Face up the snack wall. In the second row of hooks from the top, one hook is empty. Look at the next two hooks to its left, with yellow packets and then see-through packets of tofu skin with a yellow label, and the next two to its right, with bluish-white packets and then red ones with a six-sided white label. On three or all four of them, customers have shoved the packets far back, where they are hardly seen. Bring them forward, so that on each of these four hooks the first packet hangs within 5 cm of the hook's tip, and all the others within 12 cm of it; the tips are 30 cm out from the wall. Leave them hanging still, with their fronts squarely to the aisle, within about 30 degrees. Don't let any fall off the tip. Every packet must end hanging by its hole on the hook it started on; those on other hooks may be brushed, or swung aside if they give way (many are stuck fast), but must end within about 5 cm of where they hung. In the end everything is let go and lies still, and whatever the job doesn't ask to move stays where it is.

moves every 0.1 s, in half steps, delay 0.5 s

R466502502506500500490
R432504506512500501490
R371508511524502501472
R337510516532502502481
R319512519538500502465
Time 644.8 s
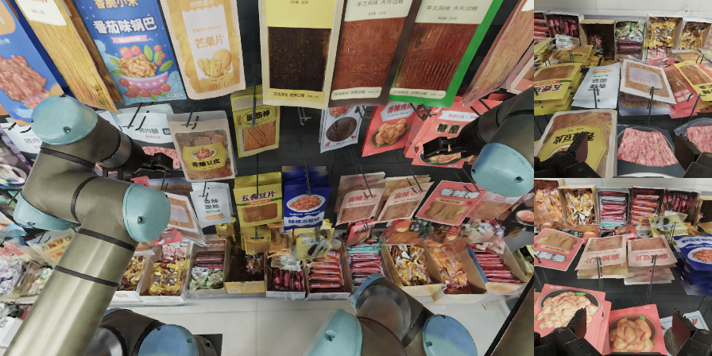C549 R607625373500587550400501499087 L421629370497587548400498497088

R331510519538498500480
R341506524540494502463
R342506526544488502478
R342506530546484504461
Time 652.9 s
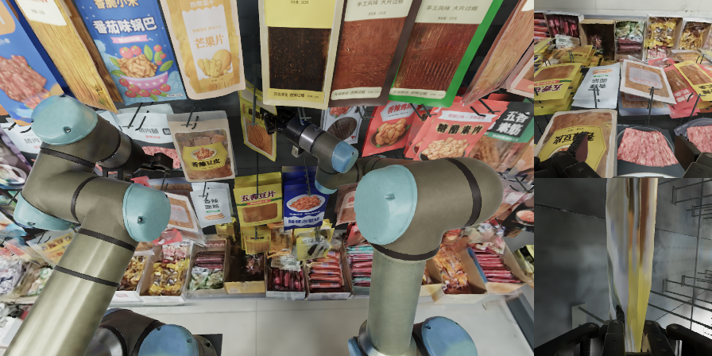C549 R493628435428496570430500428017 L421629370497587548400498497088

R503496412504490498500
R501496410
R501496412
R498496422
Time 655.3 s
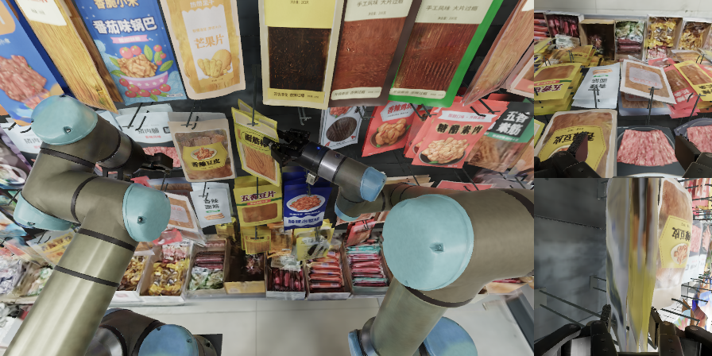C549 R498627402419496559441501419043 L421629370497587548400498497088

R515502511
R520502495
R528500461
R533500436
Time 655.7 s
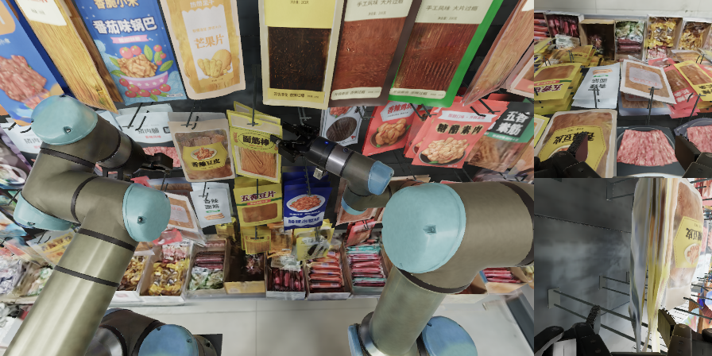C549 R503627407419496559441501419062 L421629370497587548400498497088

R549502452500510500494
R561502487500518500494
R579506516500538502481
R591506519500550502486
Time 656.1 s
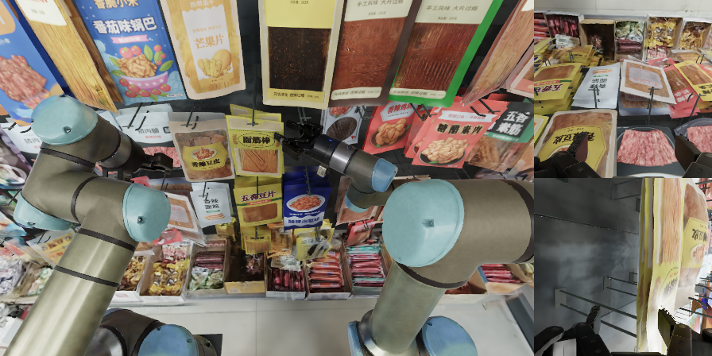C549 R506627408419496559441501419062 L421629370497587548400498497088

R599506523500562502473
R601504525500566500486
R595506527502566500477
R591506527502562500490
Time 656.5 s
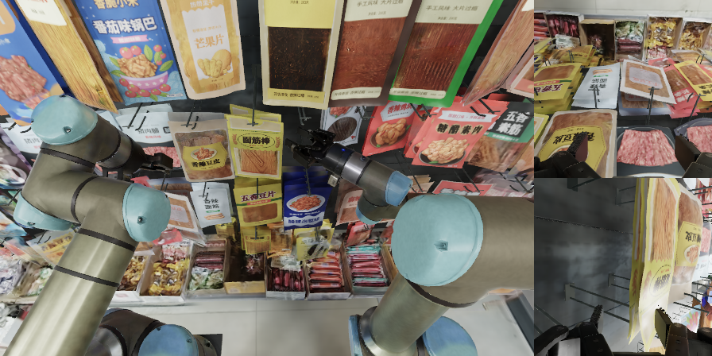C549 R517627402426496567433501426055 L421629370497587548400498497088

R583504530502562502484
R578502534500564502493
R574498540502566500485
R572500544502566500491
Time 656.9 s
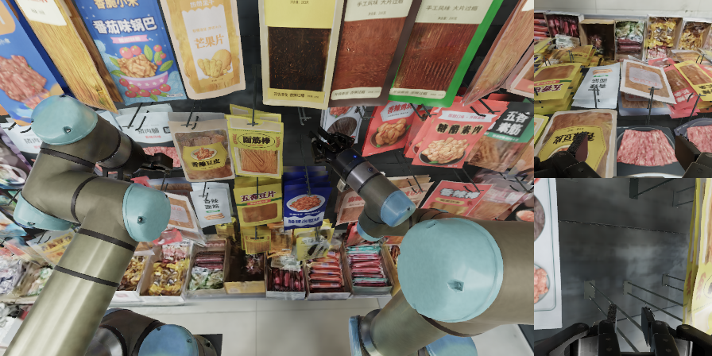C549 R535628406459495591409501459028 L421629370497587548400498497088

R567500552502560500492
R565500555500554500500
R561502567500536500500
R556502573500522500500
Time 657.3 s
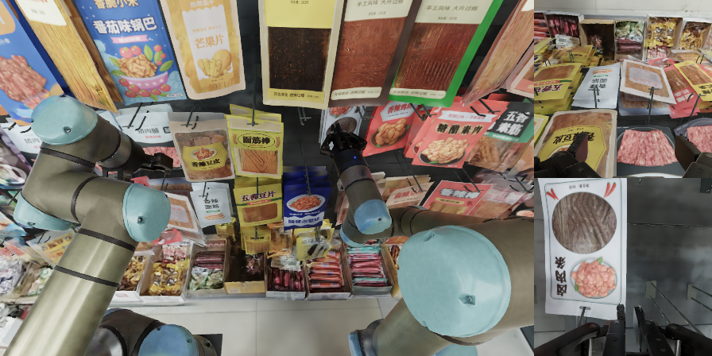C549 R550628412498494600400500498011 L421629370497587548400498497088

R551504593500508500497
R544502608
R529504606
R513502591
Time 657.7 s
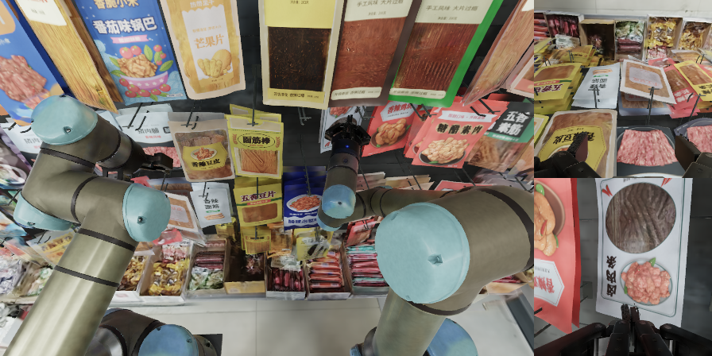C549 R560627421529492595404500529003 L421629370497587548400498497088

R503504566
R503502554
R502504506
R498504466
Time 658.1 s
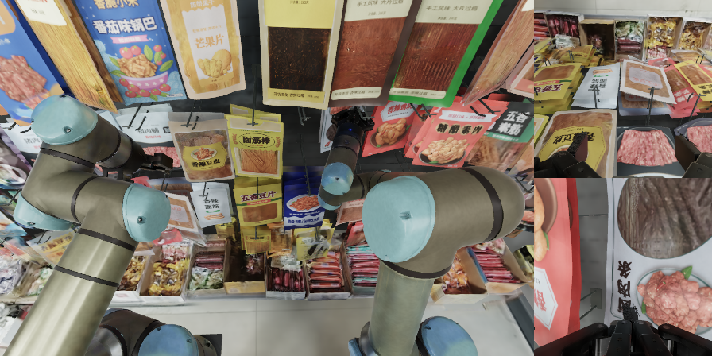C549 R569627441535492593406500535000 L421629370497587548400498497088

R494504414
R492500391500498500500
R493500363498484500500
R492500351498472500500
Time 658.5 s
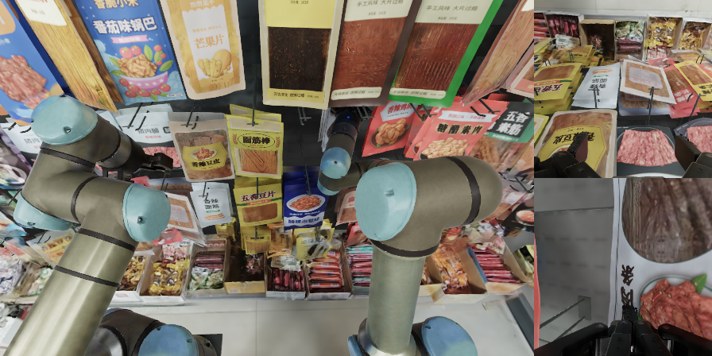C549 R569627450535492593406500535000 L421629370497587548400498497088

R513500368500470500500
R534500394500478500500
R598502425500486500514
R646502435500488502511
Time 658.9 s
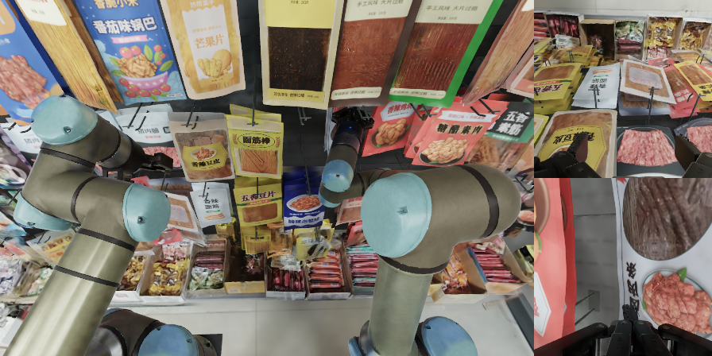C549 R568627435533492594406500533000 L421629370497587548400498497088

R670504463500494502510
R659502480
R644502500
R638502503
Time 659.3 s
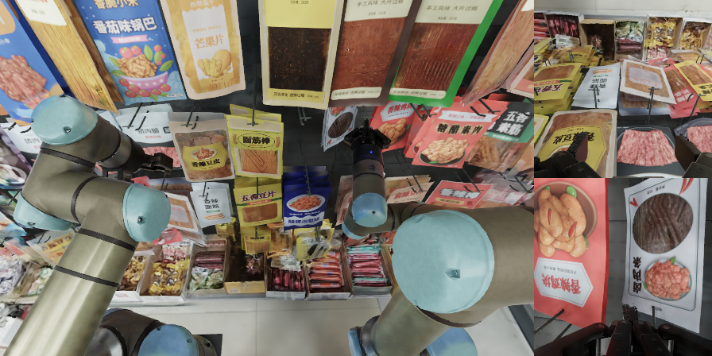C549 R572627413517493598401501517001 L421629370497587548400498497088

R595502523
R562502539
R526502571
R519500589
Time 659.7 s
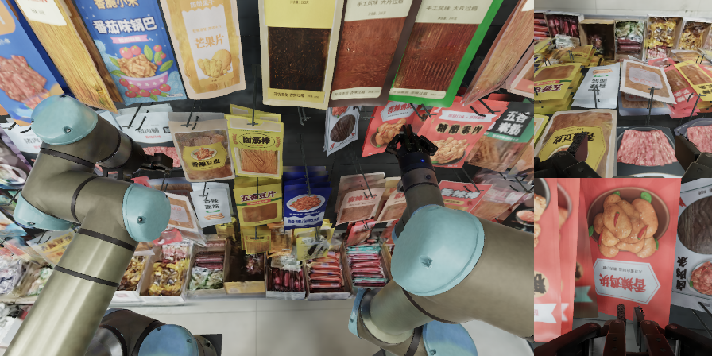C549 R600627407513493599401500513011 L421629370497587548400498497088

R509502597
R507504589
R504504584
R502502586
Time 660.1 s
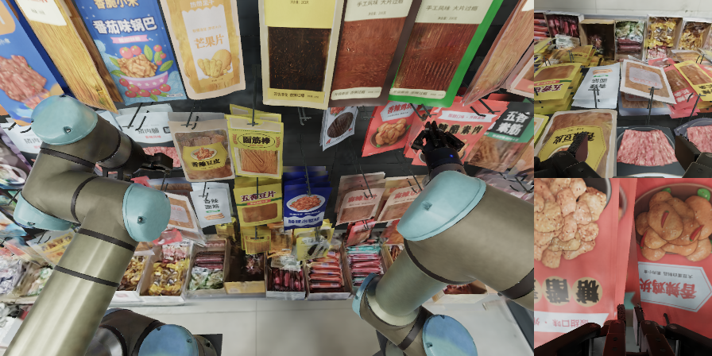C549 R616627411513493599401500513011 L421629370497587548400498497088

R502502580
R502504574
R503504558
R501504548
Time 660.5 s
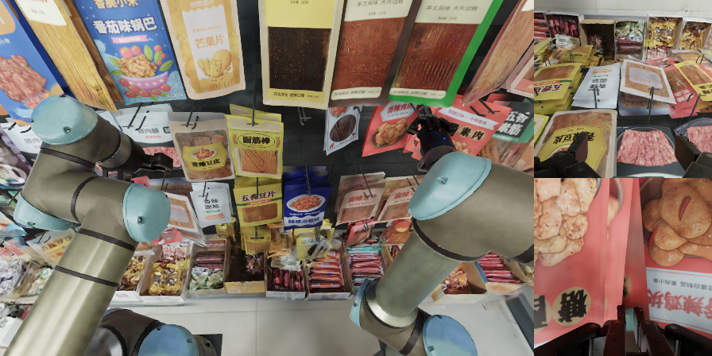C549 R618627428513492599401500513011 L421629370497587548400498497088

R499502510
R499502482
R492502425
R486502393
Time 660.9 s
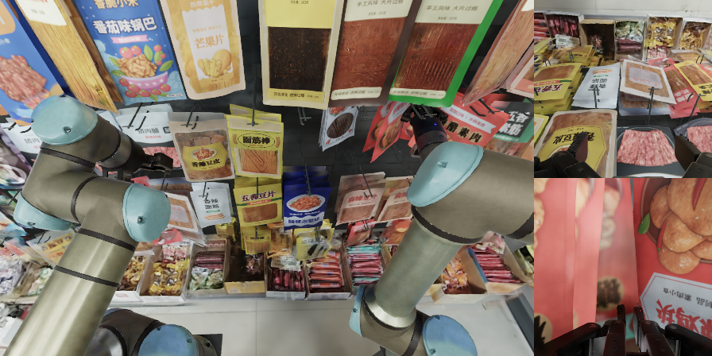C549 R618627442513492599401500513011 L421629370497587548400498497088

R469502370502506500506
R459502374502514498506
R442500383504526498521
R432500390506532498515
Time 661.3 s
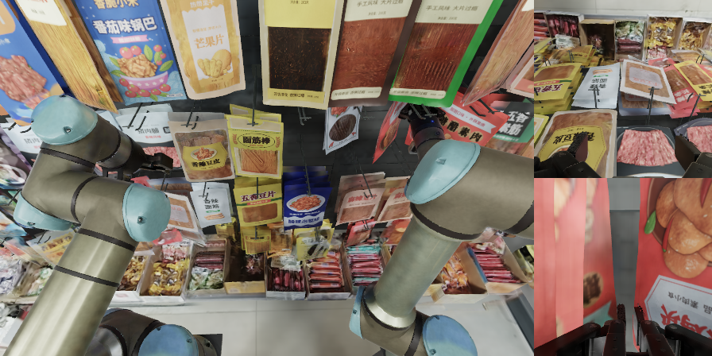C549 R617628443513493599401500513011 L421629370497587548400498497088

R425500432504532500531
R428502466502530500520
R426500504500528500540
R423502514500526500529
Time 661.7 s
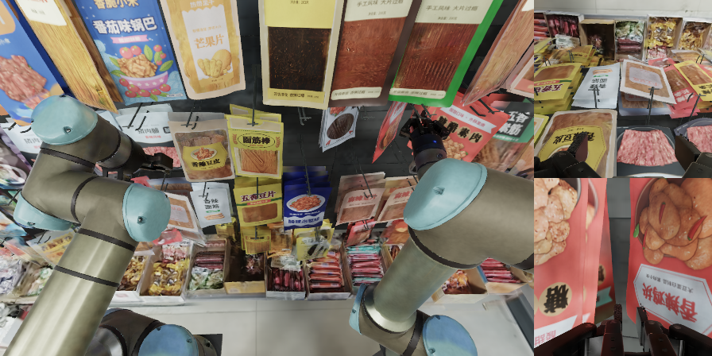C549 R610628419520491598402501520018 L421629370497587548400498497088

R435500517500520500537
R451502513498516500527
R478502507498510500515
R492502504
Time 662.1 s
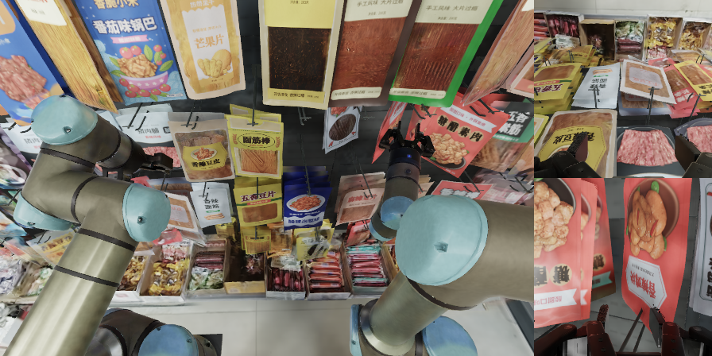C549 R598627410537489592407500537048 L421629370497587548400498497088

hold
hold
hold
hold
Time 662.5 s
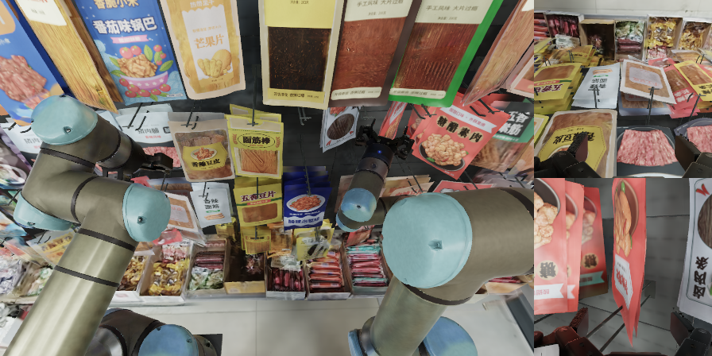C549 R587627413548489587412500548086 L421629370497587548400498497088

hold
hold
hold
hold
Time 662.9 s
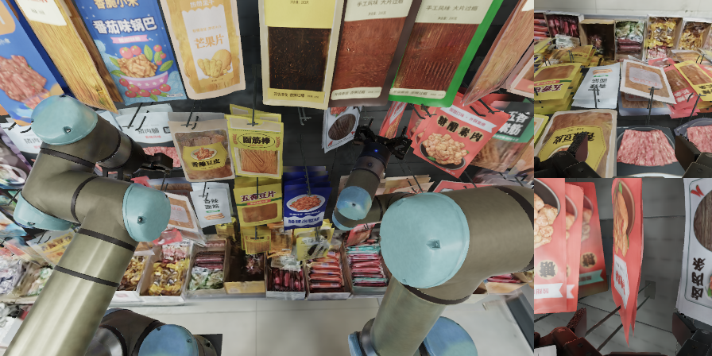C549 R586627413549489587413501549088 L421629370497587548400498497088

hold
hold
hold
hold
